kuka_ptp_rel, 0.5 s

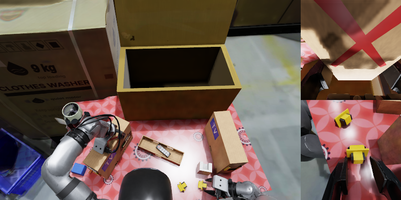R joints -19 -88 82 20 48 -56 37, 131 -242 22, 20 70 -68, 96 -26 1, 38. L joints -135 65 -129 4 56 -53 1, 326 154 158, 33 -17 -93, 47 89 0, 72. Camera 3 0 899, 55 1 -83, 0 -100 0

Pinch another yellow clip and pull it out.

R: PTP_REL {A1 0.10, A2 -0.19, A3 -0.04, A4 -0.25, A5 -0.41, A6 0.06, A7 -0.21}
R: GRIP(38.7)
L: GRIP(31.1)
